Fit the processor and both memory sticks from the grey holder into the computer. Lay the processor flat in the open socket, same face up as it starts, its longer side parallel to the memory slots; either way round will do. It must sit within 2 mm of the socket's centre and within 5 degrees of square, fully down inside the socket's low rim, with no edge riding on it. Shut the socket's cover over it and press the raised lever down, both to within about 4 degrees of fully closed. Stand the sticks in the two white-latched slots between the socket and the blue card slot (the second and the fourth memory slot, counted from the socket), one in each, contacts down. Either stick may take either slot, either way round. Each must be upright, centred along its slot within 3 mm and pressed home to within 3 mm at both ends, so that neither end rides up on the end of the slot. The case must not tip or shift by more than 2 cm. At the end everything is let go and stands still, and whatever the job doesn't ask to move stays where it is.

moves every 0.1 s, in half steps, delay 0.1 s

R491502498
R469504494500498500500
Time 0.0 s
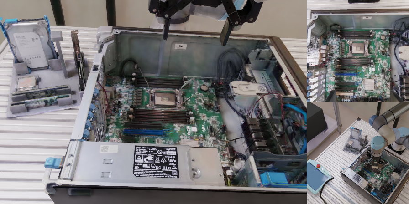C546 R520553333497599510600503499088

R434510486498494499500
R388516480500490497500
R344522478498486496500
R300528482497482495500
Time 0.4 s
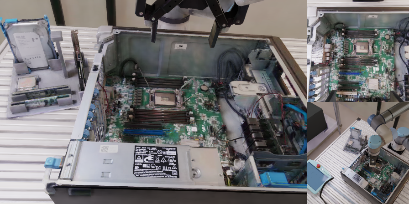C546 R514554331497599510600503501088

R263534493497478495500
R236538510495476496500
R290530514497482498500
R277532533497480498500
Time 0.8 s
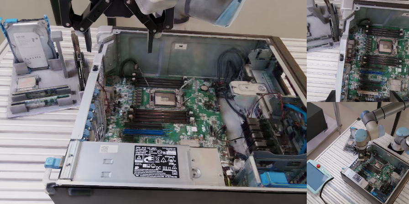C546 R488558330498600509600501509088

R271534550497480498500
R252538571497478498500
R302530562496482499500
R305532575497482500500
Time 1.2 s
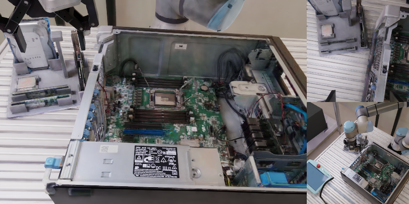C546 R461562335499600508598500517088

R319530583497484500500
R327530590497484500500
R345526586497486500500
R379520572498488499500
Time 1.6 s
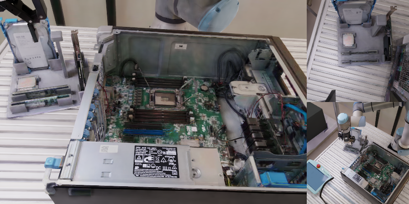C546 R439566344499600506597500524088

R420512549500492500500
R454508530
R475504516
R487502507
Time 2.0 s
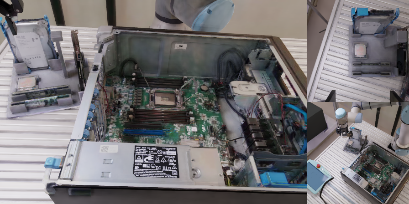C546 R427568351499600506596500528088

R492500504
R496500502
hold
hold
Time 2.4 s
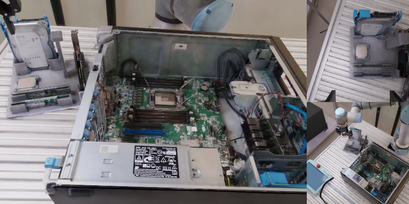C546 R426568352498600506596500529088

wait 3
R494520508
R480572528
R467640561
R464702594
R471738620
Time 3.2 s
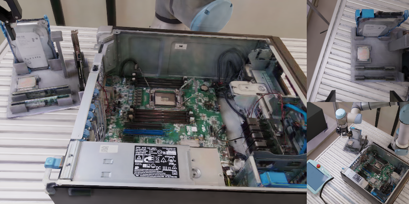C546 R423578356498600506596500529088

R483692602
R499678601
R508636583
R511596560
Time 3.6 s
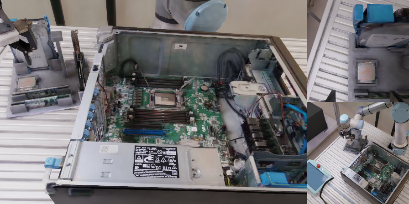C546 R421600367498600506596500528088

R510560539
R507534521
R504516511
R503508505
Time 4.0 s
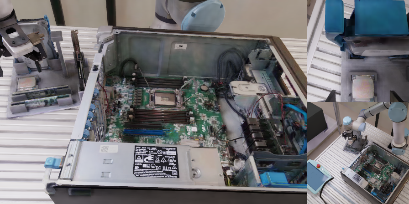C546 R421609373498600506596500528088

R503504502
R502502501
hold
hold
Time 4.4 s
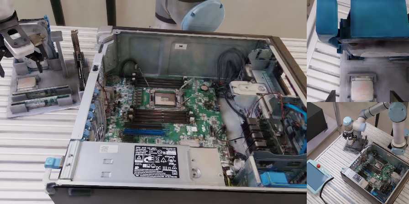C546 R422610373498600506596500529088

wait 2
R501512498
R501532496500498500500
R501544496
R502538497
R502528497
R502516497
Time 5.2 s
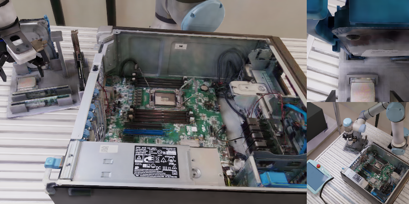C546 R422613373498600506596500529088

R501508498
R501504498
hold
hold
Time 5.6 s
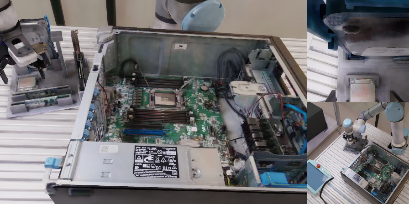C546 R422615373498600506596500529088

hold
hold
R500500500500500500460
R500500500500500500460
R500500500500500500460
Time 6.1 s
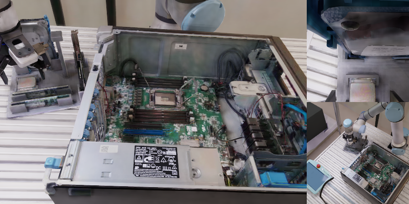C546 R422615373498600506596500529088

hold
R500500500500500500460
R500500500500500500460
R500500500500500500460
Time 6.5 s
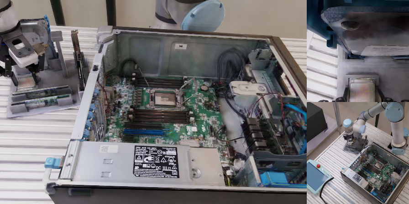C546 R422615373498600506596500529048

R500500500500500500460
R500500500500500500460
R500500500500500500460
R500500500500500500460
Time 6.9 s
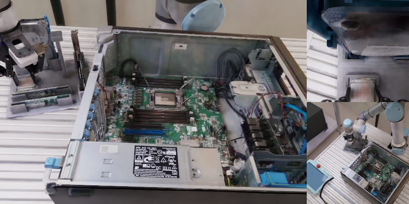C546 R422615373498600506596500529041

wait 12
R500488500
R500476500
R500476500
R498476499
R496484499
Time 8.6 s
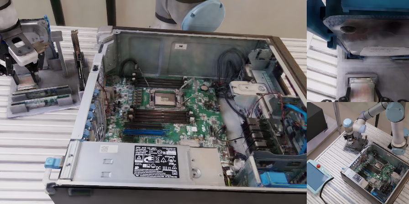C546 R422613373499600506596499529041

R497490500
R496492499
R497494500
R497496500
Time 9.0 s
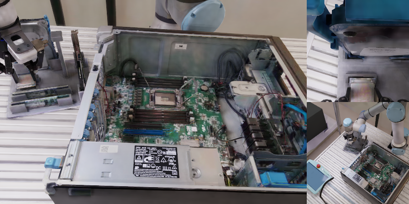C546 R422612373499600506596499529041

R498496499
hold
hold
hold
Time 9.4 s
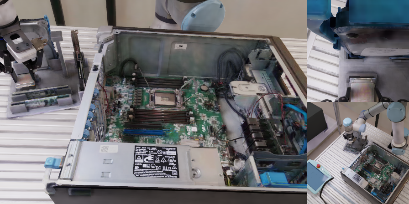C546 R422612373498600506596500530041

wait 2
R500498500500502500490
R502486497498510499490
R503466492498520499490
R506444489498532499490
R510420487497546500490
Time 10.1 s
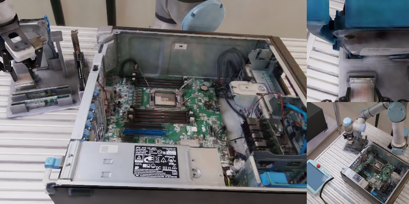C546 R422610373499600506597500526041

R515400484499556502490
R524382483499566502490
R531368484500572500490
R538360484500576500490
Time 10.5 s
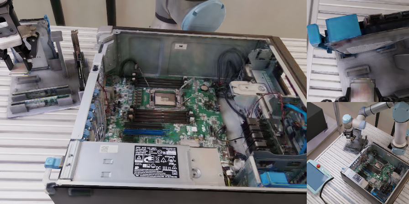C546 R424599371500600505600500504041

R544356486500578500490
R550360489500576500490
R552368493500570500490
R552382495501562498490
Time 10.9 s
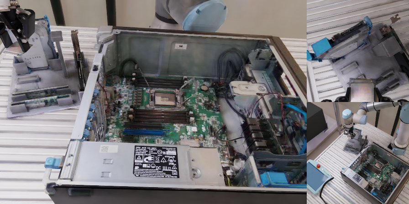C546 R428582369501600505596500473041

R545402498501552498490
R537428499501538498490
R524452499500524500490
R516472500500514500490
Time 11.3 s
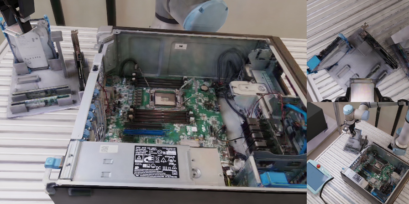C546 R434570369503600505588500452041

R508486499500508500490
R504494498
hold
hold
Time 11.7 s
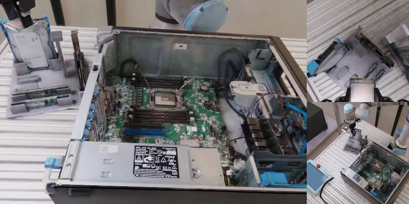C546 R435568369503600505585500448041

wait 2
R504500498
R514498496500504500490
R530496491500510500490
R550494486499520502490
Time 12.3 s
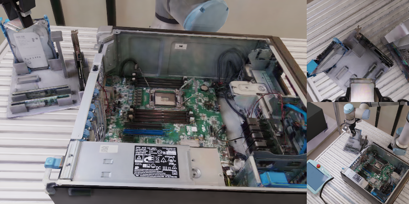C546 R436567368503600505584500446041

R572494480499528502490
R591494475499536502490
R609492472499544502490
R625492472499550502490
